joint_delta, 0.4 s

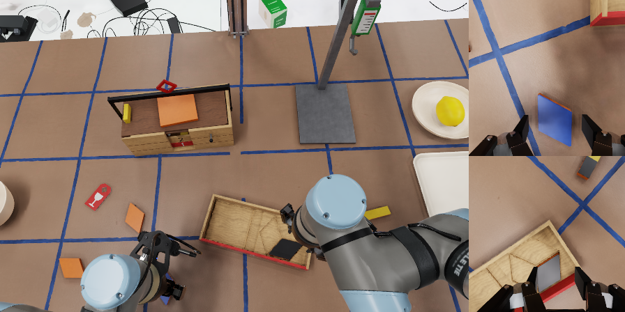R joints 108 -94 138 -134 -91 68, 290 -135 76, -1 0 -100, -77 -64 1, 52. L joints -102 -78 -158 -33 90 7, 201 195 17, 0 0 -100, -32 -95 0, 71. Camera 177 -12 798, 42 4 -91, -2 -100 -5

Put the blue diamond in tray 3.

R448479511510500488499 L498496503496501498461
